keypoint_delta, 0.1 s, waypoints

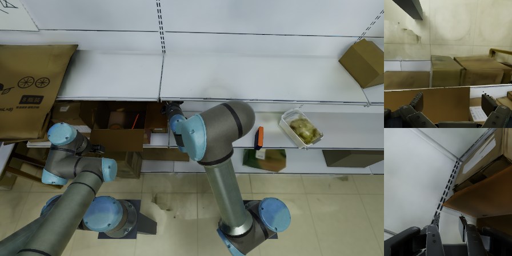R -103 919 677, -22 54 81, -84 32 -44, 32. L -453 888 361, -15 97 20, -99 -15 -3, 88. Camera 1193, 2 87 48, 100 -2 0

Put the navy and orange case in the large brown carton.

R602511495531519491501517489 L500500500498499501498501501
